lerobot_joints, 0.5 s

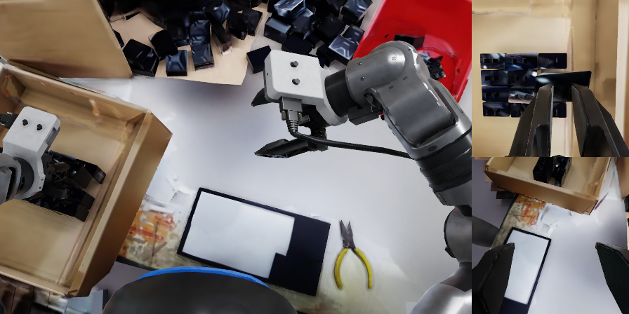R joints -86 -57 50 10 49 34 72, 299 -32 281, -9 76 -65, 100 8 -4, 66. L joints -37 92 -22 -6 -88 67 3, 272 269 155, 40 -11 -91, -28 -96 -1, 14. Camera 91 -8 753, 33 1 -94, 4 -100 0
{"right_j1.pos": -86.4, "right_j2.pos": -57.2, "right_j3.pos": 50.2, "right_j4.pos": 9.6, "right_j5.pos": 49.2, "right_j6.pos": 34.2, "right_j7.pos": 71.8, "right_grip.pos": 80, "left_j1.pos": -37.5, "left_j2.pos": 91.6, "left_j3.pos": -21.7, "left_j4.pos": -6.0, "left_j5.pos": -88.3, "left_j6.pos": 67.5, "left_j7.pos": 3.1, "left_grip.pos": 18}

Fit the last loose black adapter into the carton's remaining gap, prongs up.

{"right_j1.pos": -88.0, "right_j2.pos": -58.4, "right_j3.pos": 53.5, "right_j4.pos": 9.2, "right_j5.pos": 52.1, "right_j6.pos": 32.9, "right_j7.pos": 70.1, "right_grip.pos": 82, "left_j1.pos": -36.8, "left_j2.pos": 91.6, "left_j3.pos": -22.0, "left_j4.pos": -5.4, "left_j5.pos": -87.3, "left_j6.pos": 66.6, "left_j7.pos": 2.8, "left_grip.pos": 0}
